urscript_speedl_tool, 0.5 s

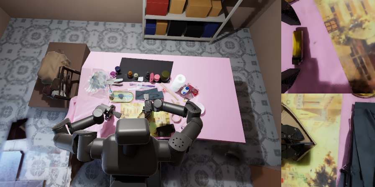R 69 1270 255, -1 100 0, 100 1 8, 11. L -273 1290 242, 0 100 0, -39 0 -92, 102. Camera 1295, 0 94 33, 100 0 0

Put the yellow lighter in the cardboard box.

speedl(in_tool([-0.001, -0.001, 0.000, 0.00, 0.00, 0.00]), a=5) # right
rq_move(230) # right
speedl(in_tool([0.000, 0.000, 0.000, 0.00, 0.00, 0.00]), a=5) # left
rq_move(22) # left
